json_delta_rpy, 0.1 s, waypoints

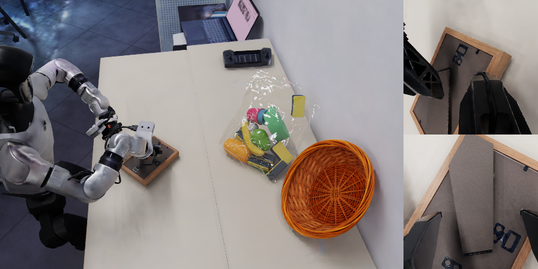R 327 11 59, 19 54 -82, 93 -36 -2, 65. L 234 38 61, 25 -81 -54, -72 21 -66, 0. Camera 328 -782 979, 15 66 -73, 97 -23 -1

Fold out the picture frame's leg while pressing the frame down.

{"right": {"position": {"x": 3.5, "y": 23.8, "z": -2.0}, "rotation": {"roll": -2.2, "pitch": 0.6, "yaw": 1.2}, "grip": 0.75}, "left": {"position": {"x": -0.9, "y": 1.3, "z": 2.4}, "rotation": {"roll": -0.2, "pitch": -0.1, "yaw": 0.2}}}
